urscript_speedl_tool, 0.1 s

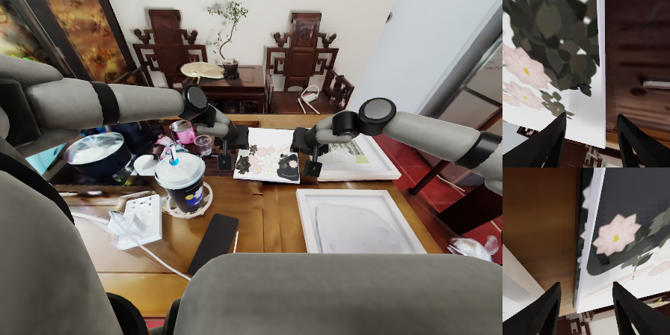R 161 390 459, -21 85 48, -97 -23 -1, 46. L -34 392 477, 31 86 41, -94 23 23, 46. Base. Camera 432, 0 72 69, 100 0 0

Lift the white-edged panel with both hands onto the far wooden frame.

speedl(in_tool([-0.008, 0.024, 0.004, -0.04, -0.05, -0.05]), a=5) # right
rq_move(126) # right
speedl(in_tool([-0.016, -0.013, 0.006, 0.01, -0.06, 0.03]), a=5) # left
rq_move(125) # left
set_base([0.000, 0.000, 0.00])
